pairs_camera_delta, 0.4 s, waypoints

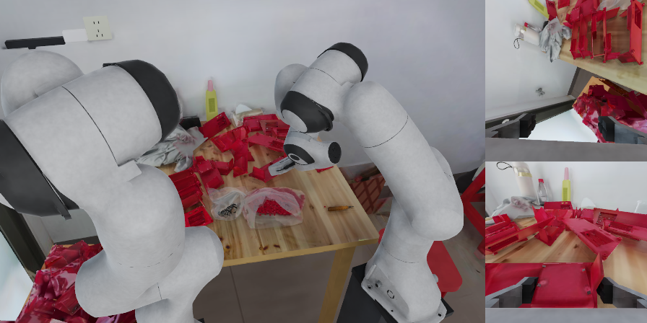R 153 3 1365, -49 11 87, 78 -39 49, 68. L -377 73 943, -38 24 89, 44 90 -5, 78. Camera 887, 0 -79 -62

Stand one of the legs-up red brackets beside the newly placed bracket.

R: position x=+7 y=-60 z=-58 rotation rx=+0.0 ry=-0.1 rz=-0.1 grip=-5 | L: position x=+0 y=+0 z=+0 grip=+1
